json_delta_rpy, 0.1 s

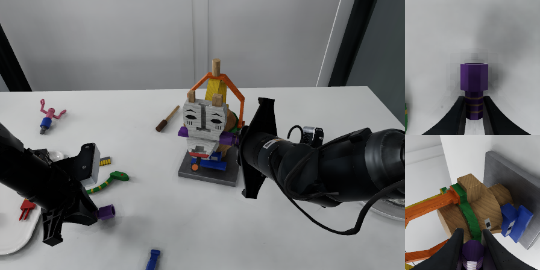R 386 -93 127, 84 23 -49, -53 17 -83, 15. L 299 194 25, 11 -39 -91, -98 -21 -3, 15. Camera -2 -21 470, 76 1 -65, 0 -100 -1

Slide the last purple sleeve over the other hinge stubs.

{"right": {"grip": 0.00}, "left": {"position": {"x": 5.8, "y": -6.6, "z": 11.8}, "rotation": {"roll": 1.1, "pitch": -3.4, "yaw": -2.3}, "grip": 0.00}}
